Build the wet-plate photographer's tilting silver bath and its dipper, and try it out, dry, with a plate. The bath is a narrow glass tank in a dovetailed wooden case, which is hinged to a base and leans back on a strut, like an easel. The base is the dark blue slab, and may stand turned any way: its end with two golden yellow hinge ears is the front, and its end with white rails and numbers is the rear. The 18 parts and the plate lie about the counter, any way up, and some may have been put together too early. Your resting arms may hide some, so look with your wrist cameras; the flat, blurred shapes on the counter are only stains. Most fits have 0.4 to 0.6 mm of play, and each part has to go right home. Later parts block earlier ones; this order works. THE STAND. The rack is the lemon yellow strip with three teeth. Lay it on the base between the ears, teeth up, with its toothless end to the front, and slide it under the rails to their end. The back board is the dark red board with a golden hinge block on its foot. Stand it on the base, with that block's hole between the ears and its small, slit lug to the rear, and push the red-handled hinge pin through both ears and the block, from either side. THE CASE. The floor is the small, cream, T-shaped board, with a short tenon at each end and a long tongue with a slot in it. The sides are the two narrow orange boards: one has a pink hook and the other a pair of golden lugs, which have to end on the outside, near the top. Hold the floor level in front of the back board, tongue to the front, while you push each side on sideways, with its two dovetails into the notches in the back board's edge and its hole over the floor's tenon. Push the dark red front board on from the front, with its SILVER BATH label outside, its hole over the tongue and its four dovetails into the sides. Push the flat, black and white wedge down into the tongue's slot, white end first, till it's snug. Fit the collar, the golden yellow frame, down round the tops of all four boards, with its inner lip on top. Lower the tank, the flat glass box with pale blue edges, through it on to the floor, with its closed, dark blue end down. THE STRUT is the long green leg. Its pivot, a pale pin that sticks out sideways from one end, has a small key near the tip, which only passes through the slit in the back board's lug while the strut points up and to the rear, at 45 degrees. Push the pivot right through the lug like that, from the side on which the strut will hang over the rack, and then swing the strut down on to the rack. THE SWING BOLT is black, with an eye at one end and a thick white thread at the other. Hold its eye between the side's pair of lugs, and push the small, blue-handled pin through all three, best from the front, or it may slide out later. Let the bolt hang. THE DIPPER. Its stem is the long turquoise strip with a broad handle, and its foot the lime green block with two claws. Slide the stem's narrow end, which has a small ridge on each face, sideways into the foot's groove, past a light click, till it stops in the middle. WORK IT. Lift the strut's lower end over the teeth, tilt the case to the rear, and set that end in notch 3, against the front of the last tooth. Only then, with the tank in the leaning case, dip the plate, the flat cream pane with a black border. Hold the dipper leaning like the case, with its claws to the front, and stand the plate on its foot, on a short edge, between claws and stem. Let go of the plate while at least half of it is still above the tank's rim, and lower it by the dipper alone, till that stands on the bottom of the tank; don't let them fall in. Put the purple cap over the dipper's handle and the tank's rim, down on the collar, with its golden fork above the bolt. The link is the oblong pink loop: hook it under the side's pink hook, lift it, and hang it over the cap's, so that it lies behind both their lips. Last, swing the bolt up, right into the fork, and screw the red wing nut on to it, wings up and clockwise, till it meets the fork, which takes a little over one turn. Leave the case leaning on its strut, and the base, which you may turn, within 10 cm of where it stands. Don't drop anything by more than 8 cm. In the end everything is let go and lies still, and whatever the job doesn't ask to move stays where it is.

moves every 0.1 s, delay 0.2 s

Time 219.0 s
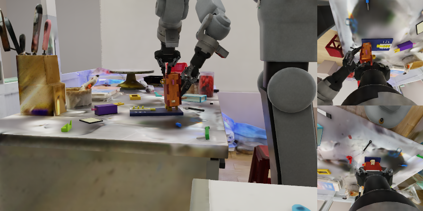C510 R514542540451587493515500401087e545424617 L502525540496577564400501494009e524389446

R492495499
R492495499 L500502498
R491495499 L500502498
R490494498 L500502498
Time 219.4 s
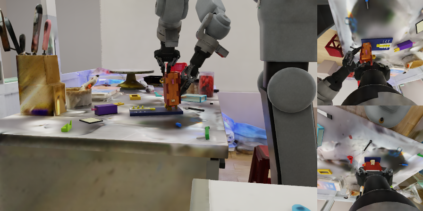C510 R513541540450587494514500401087e545424617 L502525540496577564400501494009e524389446

R490494498 L500501498
R490494499
R490494499
R490494499
R491495499
R491495499
R491495499
R491495499
R492496499
R494497499
R495498499
R497499499 L501501499
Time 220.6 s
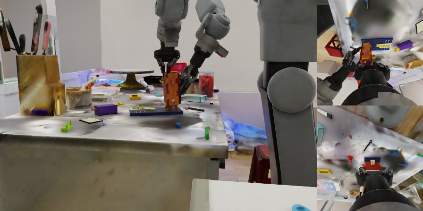C510 R513541540450586493514500401087e545424617 L502525540496577564400500494009e524389446

R498500499 L501501499
R500501499 L501501499
hold
hold
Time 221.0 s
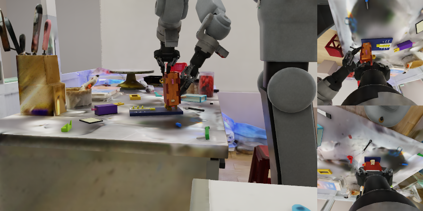C510 R513541540449586493513500401087e545425617 L502525540496577564400501494009e524389446

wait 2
R500502500
R501503500
R502504500
R502505501
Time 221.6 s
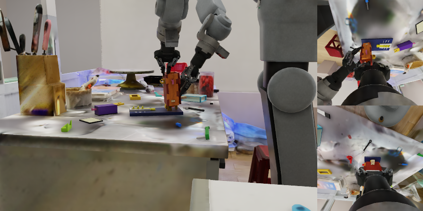C510 R513542540449585493513500401087e544425617 L502525539497577564400501494009e524389446

R502504501
R502503501 L499499501
R502503501
R502503501
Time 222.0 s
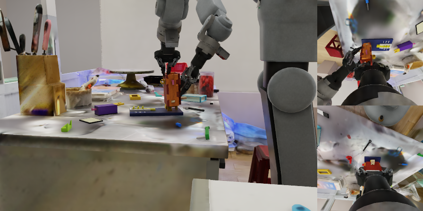C510 R513542540448585493513500401087e544426617 L502525539497577563400501494009e524389446

R502503502
R502503501
R502503501
R502503501
R502502501
R502502501
R502501500
